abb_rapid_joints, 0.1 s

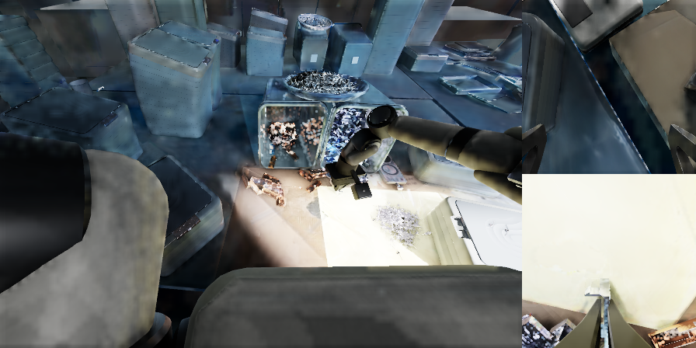R joints -49 43 -52 -84 -68 -69 -48, 479 -193 16, 1 -1 -100, -21 98 -1, 5. L joints -28 134 -46 -91 51 -89 -99, 194 480 302, -21 -31 -93, -82 58 0, 89. Torso joints 555. Base. Camera 64 61 531, 68 0 -73, -1 -100 -1
T_ROB_R: MoveAbsJ [-48.6,42.5,-52.1,-84.1,-67.9,-69.2,-47.5], vmax, fine, tool0;
T_ROB_R: g_MoveTo 4.5;
T_ROB_L: MoveAbsJ [-27.7,133.6,-46.3,-91.0,51.5,-89.5,-99.5], vmax, fine, tool0;
T_ROB_L: g_MoveTo 89.3;
Set_torso [554.8];
Set_base [0.0,0.0,0.0];

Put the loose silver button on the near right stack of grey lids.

T_ROB_R: MoveAbsJ [-51.2,43.8,-54.2,-85.2,-62.9,-69.2,-48.9], vmax, fine, tool0;
T_ROB_R: g_MoveTo 0.0;
